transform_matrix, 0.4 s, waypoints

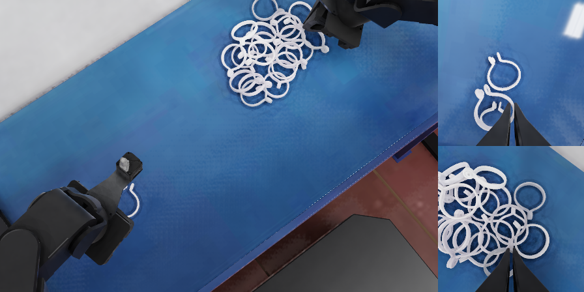R 588 -233 31, 41 33 -85, 64 -77 0, 3. L 514 202 46, 3 -20 -98, -97 -26 2, 4. Base. Camera 328 143 885, 21 -15 -97, -59 -80 0
right matrix: 0.657 0.636 0.406 0.588 0.542 -0.772 0.333 -0.233 0.525 0.001 -0.851 0.031; gripper: 0.003
left matrix: 0.258 -0.966 0.032 0.514 -0.944 -0.259 -0.204 0.202 0.205 0.023 -0.978 0.046; gripper: 0.004
base: 0.000 0.000 0.000

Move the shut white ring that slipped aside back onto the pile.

right matrix: 0.661 0.628 0.411 0.591 0.534 -0.778 0.330 -0.236 0.527 0.002 -0.850 0.032; gripper: 0.000
left matrix: 0.258 -0.966 0.030 0.514 -0.944 -0.259 -0.203 0.202 0.204 0.024 -0.979 0.046; gripper: 0.000
base: 0.000 0.000 -0.001
